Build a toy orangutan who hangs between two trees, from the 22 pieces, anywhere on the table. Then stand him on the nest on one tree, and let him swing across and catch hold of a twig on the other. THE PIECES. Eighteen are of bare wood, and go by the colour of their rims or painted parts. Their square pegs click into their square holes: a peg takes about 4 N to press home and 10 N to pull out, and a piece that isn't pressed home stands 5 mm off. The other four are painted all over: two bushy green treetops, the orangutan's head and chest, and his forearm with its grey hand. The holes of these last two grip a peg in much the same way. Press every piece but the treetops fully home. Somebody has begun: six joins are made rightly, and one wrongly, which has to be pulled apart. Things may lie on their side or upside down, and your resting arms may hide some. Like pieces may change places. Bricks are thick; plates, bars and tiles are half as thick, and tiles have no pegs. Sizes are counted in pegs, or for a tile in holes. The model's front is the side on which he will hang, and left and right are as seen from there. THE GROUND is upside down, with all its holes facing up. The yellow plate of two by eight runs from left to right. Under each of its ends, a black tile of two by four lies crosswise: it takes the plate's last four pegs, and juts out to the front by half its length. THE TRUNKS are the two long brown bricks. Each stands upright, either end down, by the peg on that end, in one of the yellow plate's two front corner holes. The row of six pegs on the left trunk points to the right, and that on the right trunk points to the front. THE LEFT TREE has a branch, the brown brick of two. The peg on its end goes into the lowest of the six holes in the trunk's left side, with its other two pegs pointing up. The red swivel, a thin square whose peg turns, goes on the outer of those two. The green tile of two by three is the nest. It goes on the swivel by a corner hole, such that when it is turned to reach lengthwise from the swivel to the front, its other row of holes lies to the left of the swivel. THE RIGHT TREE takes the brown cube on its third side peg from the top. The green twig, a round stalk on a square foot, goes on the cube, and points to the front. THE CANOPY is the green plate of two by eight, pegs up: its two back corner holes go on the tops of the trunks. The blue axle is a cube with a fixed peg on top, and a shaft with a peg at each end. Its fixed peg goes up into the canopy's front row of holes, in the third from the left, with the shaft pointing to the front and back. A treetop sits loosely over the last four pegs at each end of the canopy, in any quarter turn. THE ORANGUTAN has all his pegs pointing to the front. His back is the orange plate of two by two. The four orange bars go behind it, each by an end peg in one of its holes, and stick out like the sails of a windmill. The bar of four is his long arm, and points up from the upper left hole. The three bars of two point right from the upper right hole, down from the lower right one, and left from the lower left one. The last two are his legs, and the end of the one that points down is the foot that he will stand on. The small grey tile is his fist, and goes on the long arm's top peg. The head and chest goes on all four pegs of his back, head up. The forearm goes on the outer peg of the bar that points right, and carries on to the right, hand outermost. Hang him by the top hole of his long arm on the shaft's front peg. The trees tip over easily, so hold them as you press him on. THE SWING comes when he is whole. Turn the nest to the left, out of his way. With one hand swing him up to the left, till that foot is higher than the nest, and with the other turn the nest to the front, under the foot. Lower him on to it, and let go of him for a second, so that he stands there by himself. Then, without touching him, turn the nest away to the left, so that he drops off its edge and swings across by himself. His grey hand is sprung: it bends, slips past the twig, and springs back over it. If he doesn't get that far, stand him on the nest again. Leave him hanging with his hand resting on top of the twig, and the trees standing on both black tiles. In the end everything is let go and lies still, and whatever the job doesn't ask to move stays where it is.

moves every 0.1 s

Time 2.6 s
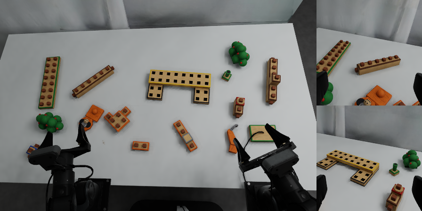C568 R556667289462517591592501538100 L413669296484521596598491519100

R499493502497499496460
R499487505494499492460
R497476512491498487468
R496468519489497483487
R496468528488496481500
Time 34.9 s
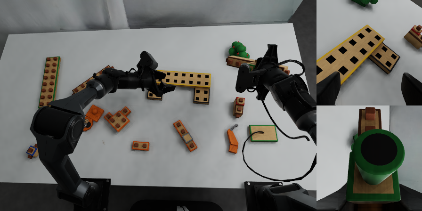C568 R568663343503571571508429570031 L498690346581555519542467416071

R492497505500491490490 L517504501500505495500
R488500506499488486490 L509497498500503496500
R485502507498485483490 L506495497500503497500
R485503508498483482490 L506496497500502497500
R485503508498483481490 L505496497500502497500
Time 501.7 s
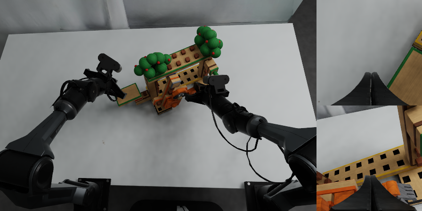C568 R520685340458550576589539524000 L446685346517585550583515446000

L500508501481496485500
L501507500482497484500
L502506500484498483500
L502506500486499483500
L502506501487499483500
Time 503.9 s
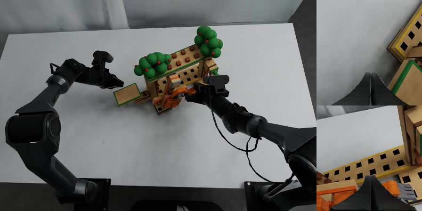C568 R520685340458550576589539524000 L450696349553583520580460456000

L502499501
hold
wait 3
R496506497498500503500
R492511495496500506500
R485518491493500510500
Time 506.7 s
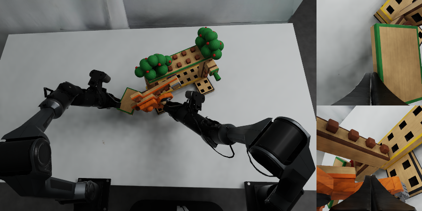C568 R492693327434538564557582510000 L449696329552583521580461455000

R501504498 L510500481
R501504498 L511500482
R501504498 L512500481
R501503498 L509500486
R501503498 L508500489
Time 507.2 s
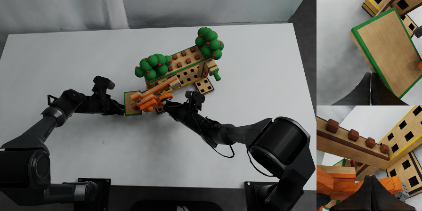C568 R492693327434538564557582510000 L453696323552583521580461454000

R500503498 L508500490
R500502499 L508500490
L508500491
L508501491
L508501491
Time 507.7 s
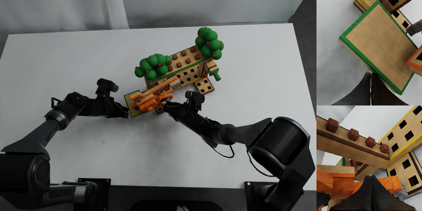C568 R492693326434538564557582510000 L456696320552583520580461454000

L506500492
L503500493
L501500495
L500501495
L500501496
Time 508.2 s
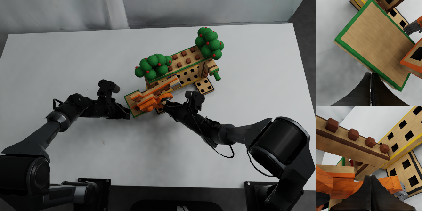C568 R492693326434538564557582510000 L457696319553583520580461454000

L500501496
L500500497
hold
hold
hold
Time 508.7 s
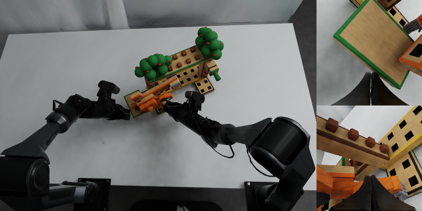C568 R492693326434538564557582510000 L457696319553583520580460455000

hold
R501500500501500500500
R501499500502501501500
R504500502503501499500
R508502503503501497500
R511503504503501496500
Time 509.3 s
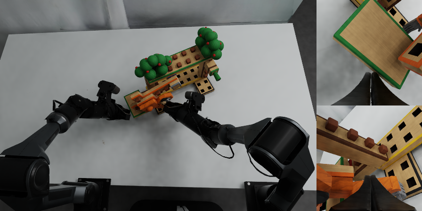C568 R492694327434539565559580512000 L457696319553583520580460455000

R514504506503502495500
R512502506502502497500
R512501507502502497500
R513500508502502497500
R513499508502502497500
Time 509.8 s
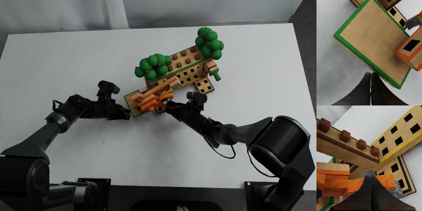C568 R495695327437540566563576514000 L457696319553583520580460455000

R513498508502502497500
R513497508502502497500
R513496509503502497500
R510491510504502500500
R505482514506503504500
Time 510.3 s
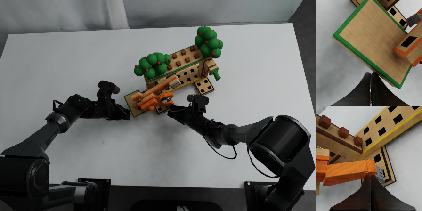C568 R499701325439549563570570513000 L457696319553583520580460455000

R504479516506504505500
R503478516506504506500
R503478516506504506500
R503478517506504506500
R502479515506504506500
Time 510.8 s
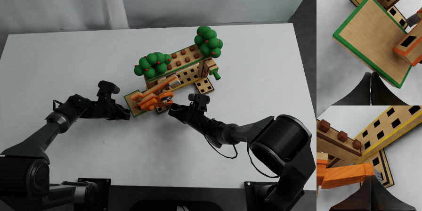C568 R500700327440548564570570513000 L457696319553583520580460455000

R500481511505503505500
R499486507503502504500
R499492505
R499496503
R499498501
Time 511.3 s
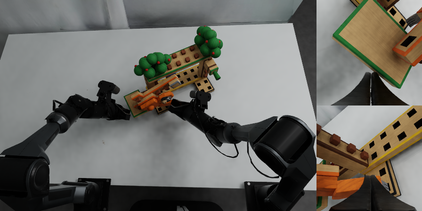C568 R499696329439543567568572515000 L457696319553583520580460455000

hold
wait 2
R504497496 L498502496501501500500
R508494492 L496504493503503502500
R515490487500500499500 L499506491506505504500
R521489483500500497500 L503506492508505505500
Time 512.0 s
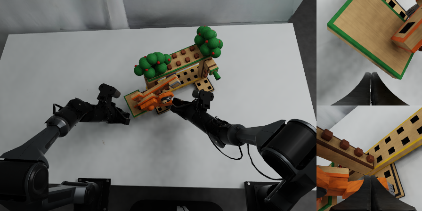C568 R501691327439540568566573516000 L457697316551583521579464450000

R524487484501500495500 L506507493509506505500
R525486487502500493500 L508507493509506505500
R526484491503500491540 L509507493509506506500
R527482494504500490540 L508506494509506506500
R529480494504500488540 L506505495508505505500
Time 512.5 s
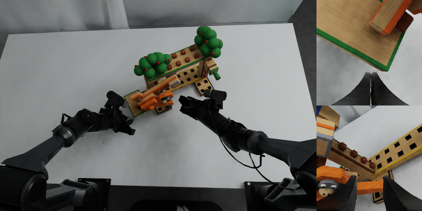C568 R510679325442539571570568520037 L460701312547585526576477439000

R531479493505499487539 L505505495507504505500
R531480492505499487525 L504504495506504504500
R532483489504500487510 L503504495506503504500
R533484486505499485500 L502504496506503504500
R534485485505499485500 L501504496506503504500
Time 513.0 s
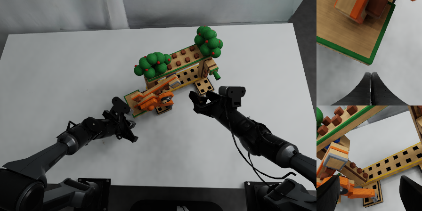C568 R522666322447539576579556526069 L462703309543585530572488432000

R535486482504499485500 L501504495506504505500
R535488480504500485500 L501504494506504505500
R535490479504499484500 L500504494506504505500
R535493476504499484500 L499504494507504507500
R535495474504499484500 L499505494508505508500
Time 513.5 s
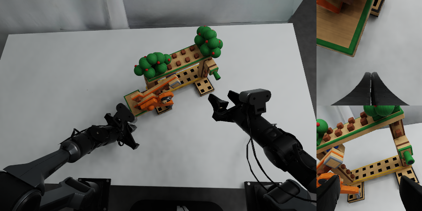C568 R536655315454539580586541530069 L462704306539585535567500426000

R535497473504499483500 L498505494509505508500
R535501471503500483500 L500502499511505509500
R534504470502500483500 L502500503512505508500
R533507469501500483500 L503498507512504508500
R532510468501500483500 L504496508511503507500
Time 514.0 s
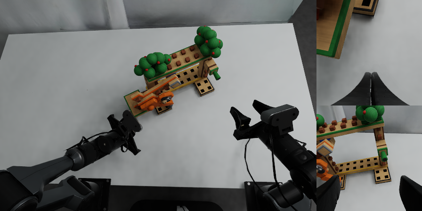C568 R550649302461539584592521533069 L464705305533583545559519422000

R531511466501500483500 L505496508511503506500
R528514468501500484500 L505498508509503506500
R521514477500500487500 L503500506506501504500
R512513488498500491500 L506498506508502505500
R506512496497500494500 L510494507511503505500
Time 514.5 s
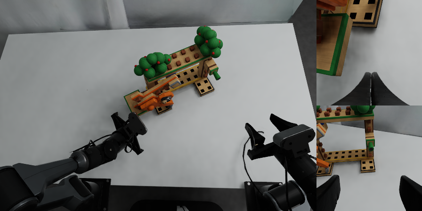C568 R557650293467540585594508533069 L467702307531578554553533422000

R503510499497500495500 L512492508513504505500
R502509500498500496500 L510491509512503504500
R502508500498500496500 L509492508511502503500
R502508500498500497500 L506495506507501502500
R502508500498500498500 L503497507505501502500
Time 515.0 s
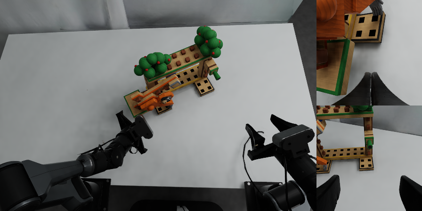C568 R558651292468542585594506533069 L470699309530571564548547425000

R501506500 L502497508505501501500
R500504500 L502496509505501501500
R500502500 L502495510505501501500
L501496510505501501500
L501497508504500501500
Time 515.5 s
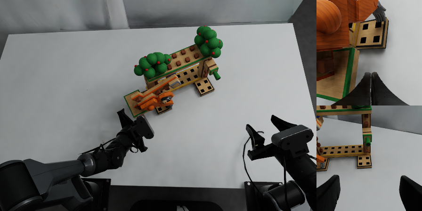C568 R559652292469543585594504532069 L472697311532567567544552427000

L500498507
L499500505
L499501504
L500501504
L500501504
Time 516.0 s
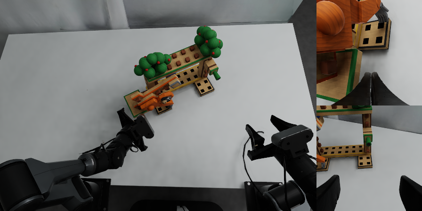C568 R558652292469543585594505533069 L471697312531567568544553428000

L500500503
L500499503
L500499502
hold
hold
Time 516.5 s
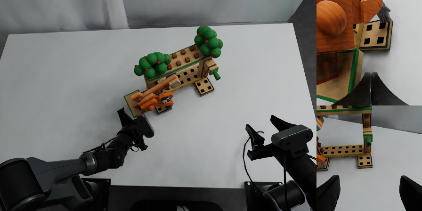C568 R558652292469543585594505533069 L471697313531566568545553428000

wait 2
L497499501
L493498502499500500500
L483498501
L475499498
L473500497
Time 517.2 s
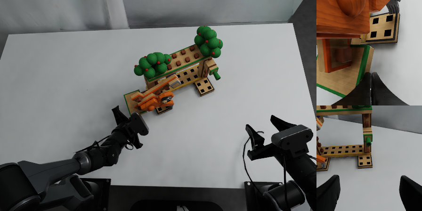C568 R558652292469543585594505533069 L466697314530567568545553428000

L474500499
L478499500
L481499501
L483499502
L485499502
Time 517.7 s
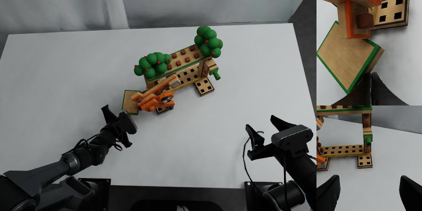C568 R558652292469543585594505533069 L457697315531567567545552427000

L486498503
L487498504
L487498504
L488499505
L488499506
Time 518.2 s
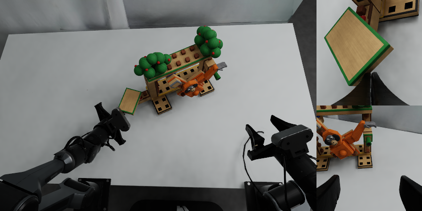C568 R558652292469543585594505533069 L451697318531567567545552427000

L488498508
L488498512
L489498514
L492499511
L494499510
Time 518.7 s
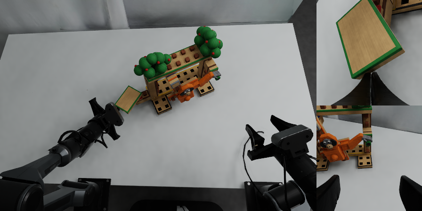C568 R558652292469543585594505533069 L446697323531567567545552427000

L495499510
L496498510
L497498509
L497498508
L497499508
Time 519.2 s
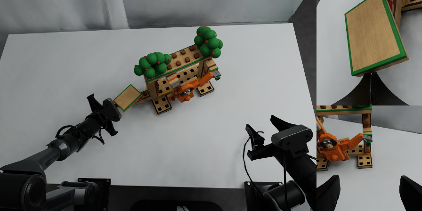C568 R558652292469543585594505533069 L444697326531567567545552427000

L497499507
L499499505
L500499502
hold
hold
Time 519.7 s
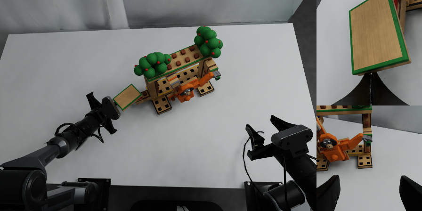C568 R558652292469543585594505533069 L443697328531567567545552427000

L498496496
L495492492
L487482484502498500500
L479475477503495501500
L476469484505489500500
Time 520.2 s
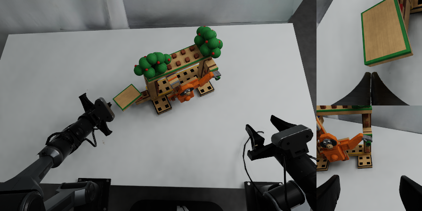C568 R558652292469543585594505533069 L439689324530564571547555431000

L477464494508484500500
L478460500510480496540
L480458500511478494540
L484457496510479489540
L487458492509480487539
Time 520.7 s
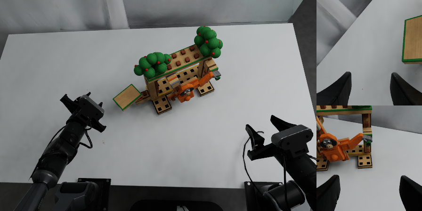C568 R558652292469543585594505533069 L432673324514551585566559454052

L491462485506482483525
L494466481505484480510
L499474476502487478500
L503480473499490476500
L509485469497494475500
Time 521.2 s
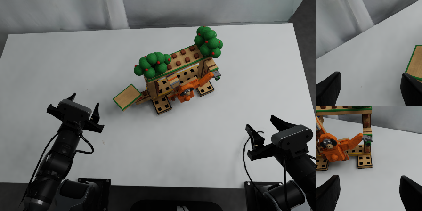C568 R558652292469543585594505533069 L431660316510543590588539472069

L514488467496498475500
L518492467495502477500
L519493470495504480500
L517497474495505484500
L515497478496505488500
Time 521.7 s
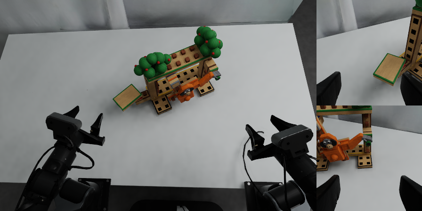C568 R558652292469543585594505533069 L437656304524542587595510469069

L512498482497505491500
L510498485497504493500
L509498487498504494500
L508498488498503494500
L507498489498503494500
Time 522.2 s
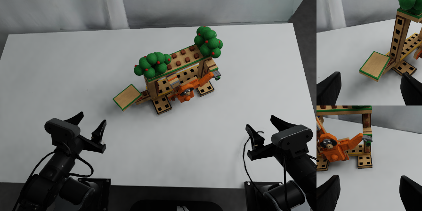C568 R558652292469543585594505533069 L441655300532543585593501464069

L507498489498503495500
L507499489498503495500
L506499491499502496500
L504499494499502497500
L503499496
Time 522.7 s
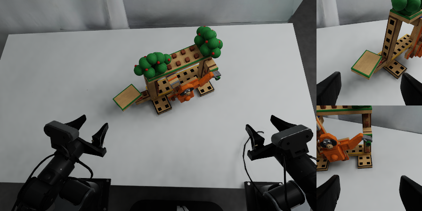C568 R558652292469543585594505533069 L442655297536543583592495462069

L502500496
L501500497
L501500497
L501500498
hold
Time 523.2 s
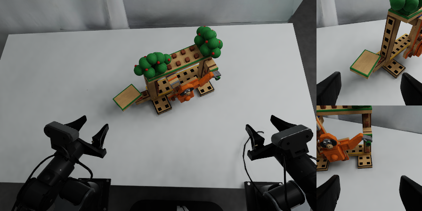C568 R558652292469543585594505533069 L443655297537543583592495461069

hold
hold
hold
hold
hold
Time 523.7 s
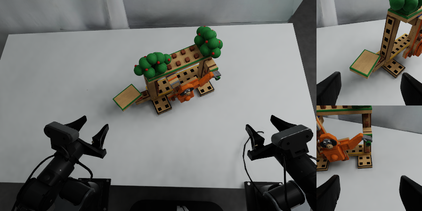C568 R558652292469543585594505533069 L443655296537543582592495461069

hold
hold
hold
hold
hold
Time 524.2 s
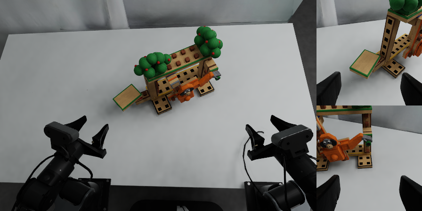C568 R558652292469543585594505533069 L443655296537543582592495461069

hold
hold
hold
hold
hold
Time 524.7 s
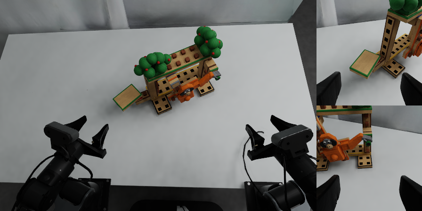C568 R558652292469543585594505533069 L443655296537543582592495461069

done
